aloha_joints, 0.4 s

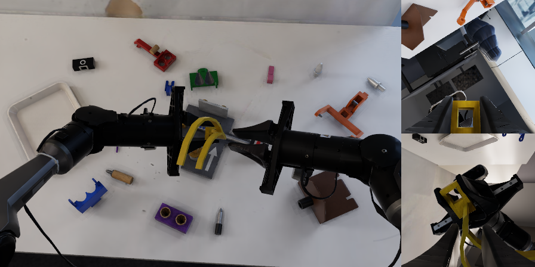R joints 4 77 -49 81 62 71, 263 -55 290, 24 91 -33, -97 25 -3, 20. L joints -23 91 -55 -91 56 -28, 297 -5 248, 17 -93 -32, 84 -3 55, 24. Camera -1 -14 873, 43 4 -90, 6 -100 -2
[-0.396, 1.591, -0.959, -1.585, 0.980, -0.483, 0.24, 0.073, 1.336, -0.858, 1.418, 1.076, 1.246, 0.20]

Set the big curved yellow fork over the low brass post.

[-0.398, 1.595, -0.954, -1.591, 0.986, -0.480, 0.00, 0.143, 1.393, -0.881, 1.475, 1.004, 1.198, 0.20]
